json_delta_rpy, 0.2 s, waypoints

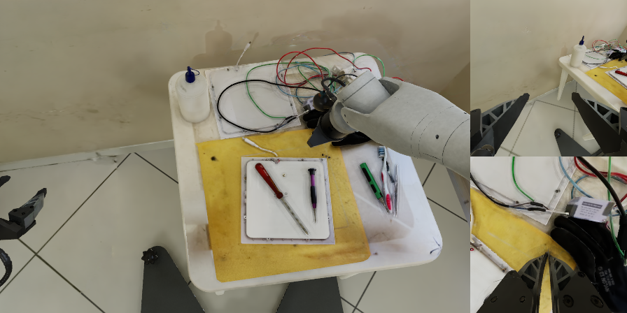R 528 -214 15, 21 14 -97, 57 -82 0, 6. L 364 410 208, 77 -28 -58, -37 -93 -3, 82. Camera 120 25 846, 40 -3 -92, -6 -100 0

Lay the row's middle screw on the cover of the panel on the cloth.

{"right": {"position": {"x": 0.3, "y": -0.3, "z": 24.8}, "rotation": {"roll": 0.1, "pitch": -0.2, "yaw": -0.2}, "grip": 0.00}}
